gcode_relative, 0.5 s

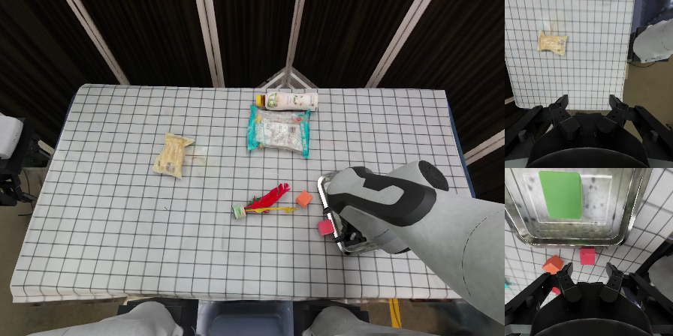R 278 -242 70, -10 32 -94, -96 -26 1, 69. L 318 430 303, -1 -1 -100, -100 0 1, 85. Camera 124 -23 846, 38 1 -92, 2 -100 0

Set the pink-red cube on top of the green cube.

T1 G91 G1 X0.4 Y0.1 Z0.3 A0.0 B0.0 C0.0 S69.6
